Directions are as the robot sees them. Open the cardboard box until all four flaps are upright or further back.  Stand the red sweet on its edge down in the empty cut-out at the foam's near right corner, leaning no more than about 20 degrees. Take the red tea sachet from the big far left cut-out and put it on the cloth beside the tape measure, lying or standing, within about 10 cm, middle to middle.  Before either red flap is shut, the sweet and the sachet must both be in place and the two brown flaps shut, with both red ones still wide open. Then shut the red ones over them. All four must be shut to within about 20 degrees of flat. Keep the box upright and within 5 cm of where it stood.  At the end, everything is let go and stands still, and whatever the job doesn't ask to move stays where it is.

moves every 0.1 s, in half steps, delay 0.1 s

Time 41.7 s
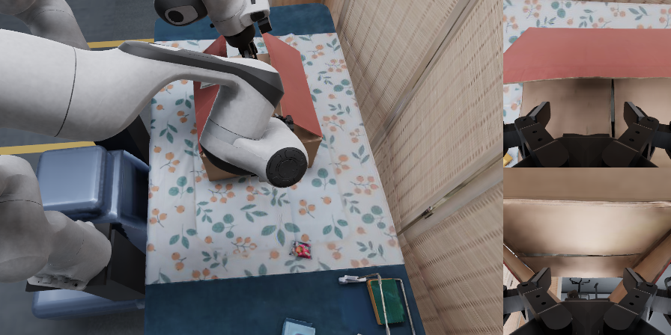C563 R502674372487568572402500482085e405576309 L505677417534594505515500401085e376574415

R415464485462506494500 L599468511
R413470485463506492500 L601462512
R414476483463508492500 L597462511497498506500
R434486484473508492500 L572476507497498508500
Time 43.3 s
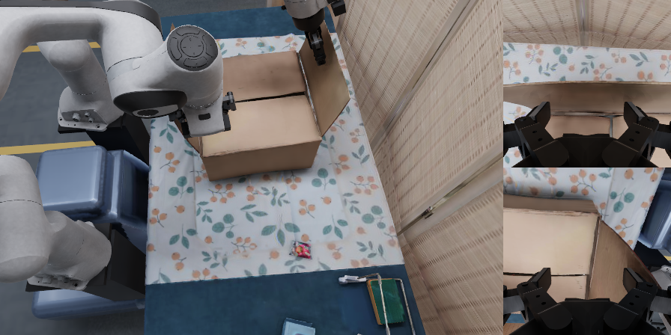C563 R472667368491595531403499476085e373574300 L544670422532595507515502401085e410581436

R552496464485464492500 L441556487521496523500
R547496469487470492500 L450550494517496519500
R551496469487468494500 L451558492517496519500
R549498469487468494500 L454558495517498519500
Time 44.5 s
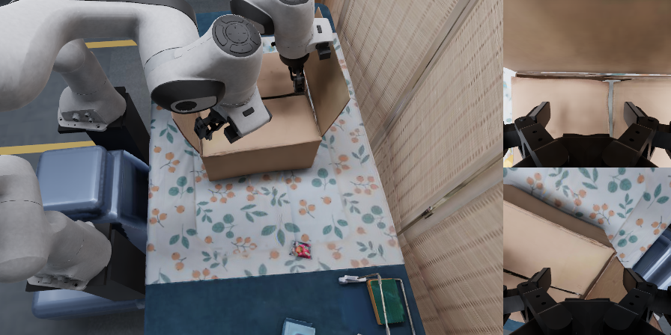C563 R485666360488597519418501443085e385573304 L530687416513597522515520403085e415584433

R521494481490488496500 L485524504511498510500
R521494481490488496500 L485524504511498510500
R519496481493490495500 L489520504511498510500
R515496482493492495500 L493514507509498507500
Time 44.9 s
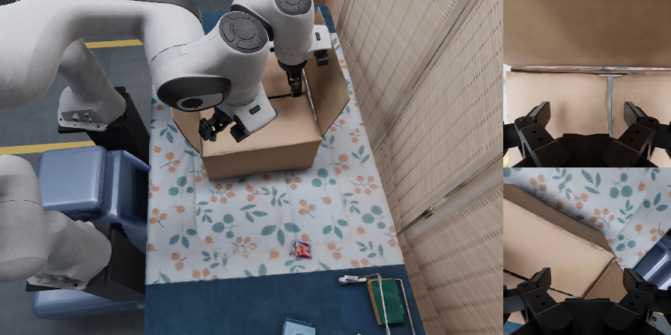C563 R487666360487598517421500439085e387573305 L528690415510596524515523404085e416584433

R511496483493496495500 L497508508507498505500
R508496485493496495500 L498506510507498505500
R508494487492498497500 L498504510507500505500
R508494487494498497500 L498504510505500505500
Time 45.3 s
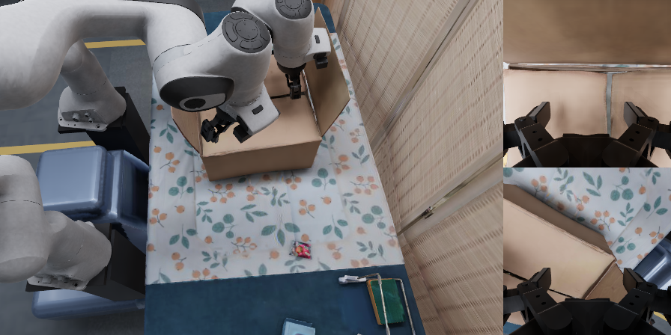C563 R488666359487598516422500438085e388573305 L528691415510596525515523404085e416585433

R508494487495498495500 L499504508505500505500
R508496487495498495500 L499504508505500505500
R508496487495498495500 L499504508505500505500
R508496487495498495500 L499504508505500505500
R508496487495498495500 L499504508505500505500
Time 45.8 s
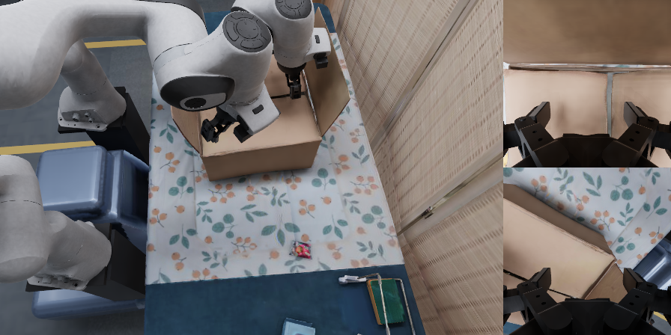C563 R488666359487598516422500438085e388573305 L528691415510596525515523404085e417585433

R508496487495498495500 L499504506505500505500
R506496489495498495500 L499504504
R503496492
R501496496
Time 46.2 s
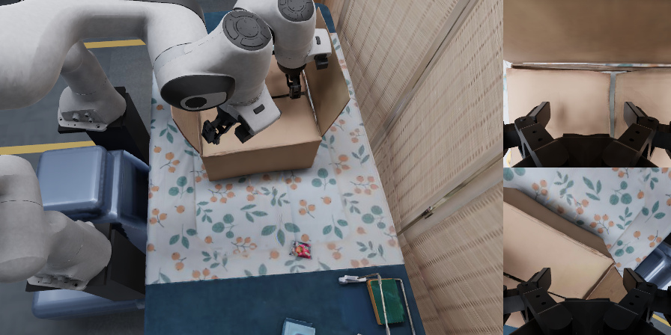C563 R489666358488598514422500437085e388573305 L528691416508596527515525404085e417585432

hold
hold
hold
hold
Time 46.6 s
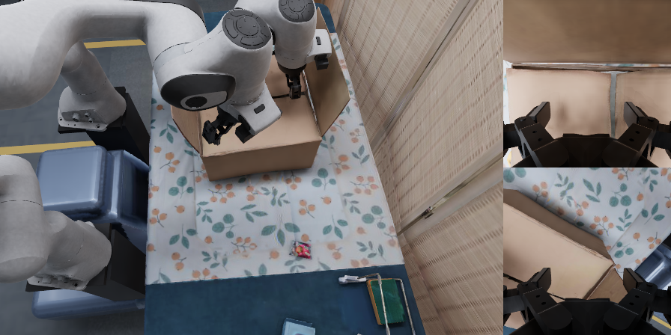C563 R489665357489598513422500437085e388573305 L528691416508596527515526404085e417585432

hold
hold
hold
hold
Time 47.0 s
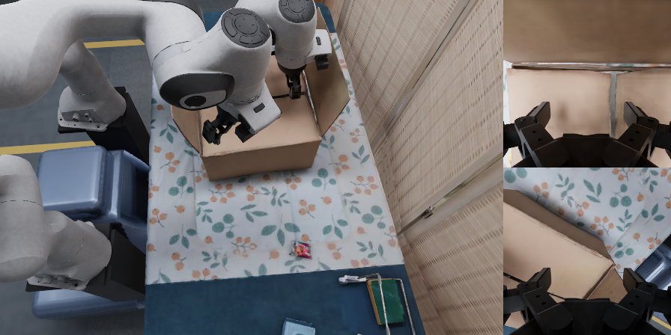C563 R489665358489598514423500437085e388573305 L528691416507596527514526405085e418585432

hold
R498504500
R498504500
R498504500 L500514502
R498504500 L499526504
R498504500 L499530504
L499530506
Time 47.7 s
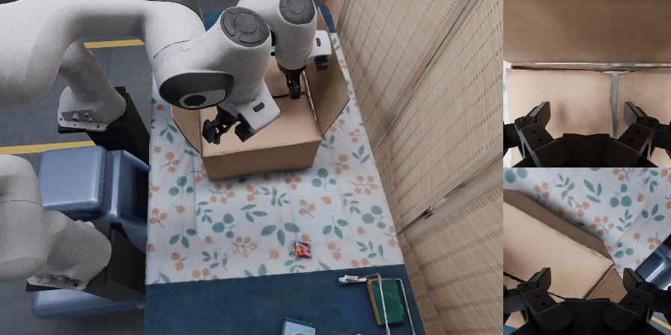C563 R489665358489599513423500437085e388573305 L528693417507596528514527405085e418586432

L501528506
L501518504
L500516510
L500514516
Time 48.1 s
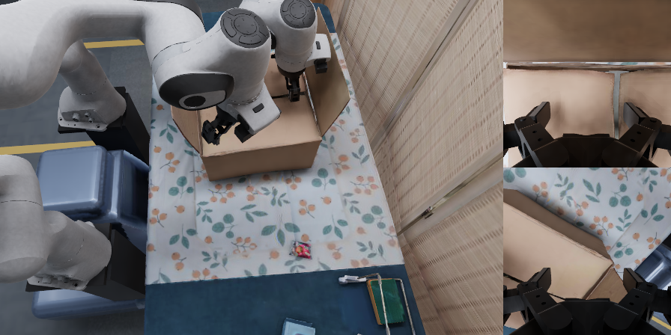C563 R488665357489598513423500437085e388573305 L527695417506596528514527405085e419586433

L499514522
L496514526
L496514526
L495514521
L494514515
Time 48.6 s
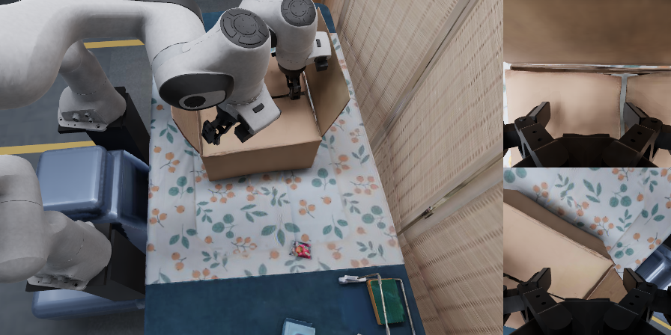C563 R489665357489599513422500437085e388573305 L528695420506596528515527405085e419586433

L492512511
L493510503497502495500
L496506501497502495500
L496506501497502495500
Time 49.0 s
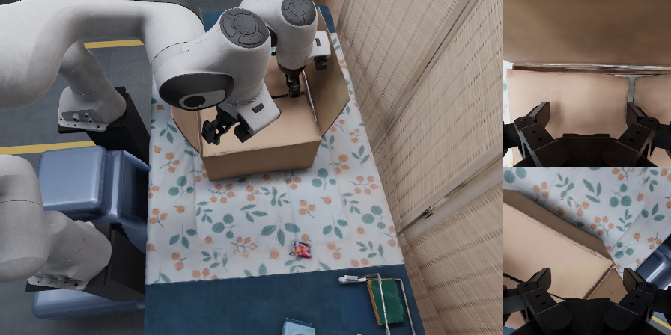C563 R489665358489599513422500437085e387573305 L528696421505596529515528405085e419586433

L496506501497502495500
L496506501497502495500
L496506501497502495500
L494504501497502495500
L494504501
L492502499
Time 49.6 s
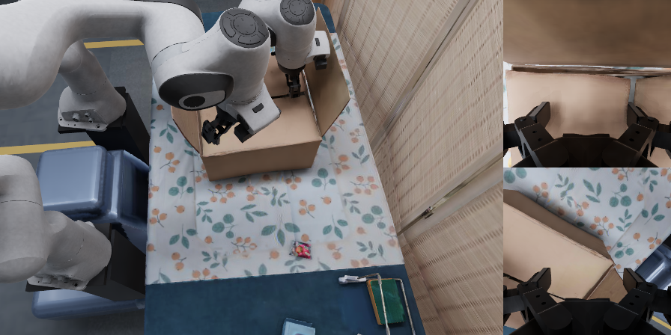C563 R489665358489599513422500437085e387573305 L528697421507596528515526405085e419586434

L492500499
L492500499
R500500500498484498500 L492492499
R500500500497470495500 L492486499
R500500500495454495500 L491468503
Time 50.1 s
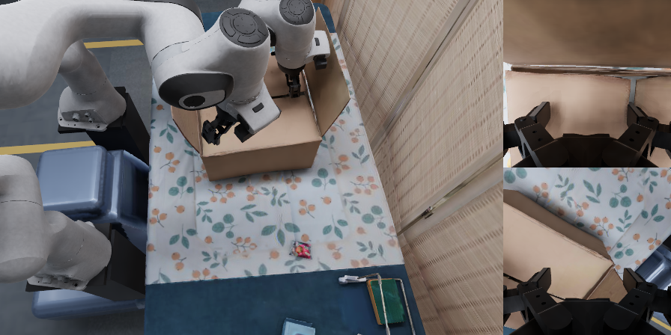C563 R489665357490599512424500435085e387573305 L528697421507596528515526405085e419586434

R500498502495446493500 L491450505
R502498502495444493500 L488424512
R502498502493442493500 L485402518
R502496502497456495500 L483418520
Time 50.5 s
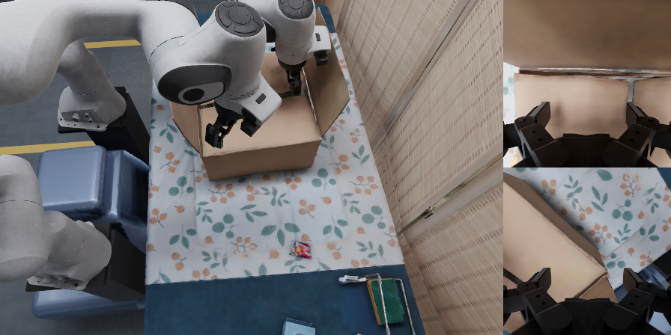C563 R488666357492599506443500418085e387573305 L529690422509596527515526404085e416584433

R503496505496460497500 L479414531
R504496503496458497500 L477416541
R504496503496460497500 L477422543499500506500
R504496503497460495500 L475424559499500506500
